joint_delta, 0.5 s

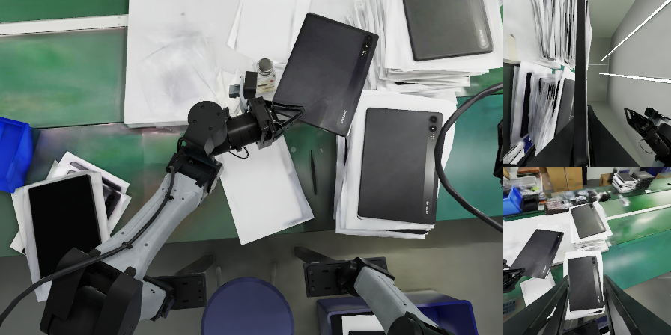R joints -30 77 130 -92 -9 -9, 227 -330 449, 74 -24 -63, -29 -96 3, 46. L joints -30 97 56 37 45 -89, 350 -105 251, 27 -96 -4, 5 -3 100, 5. Camera 145 1 766, 20 -2 -98, -8 -100 0

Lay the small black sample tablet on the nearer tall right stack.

R501509490497493502499 L392512444611427499495
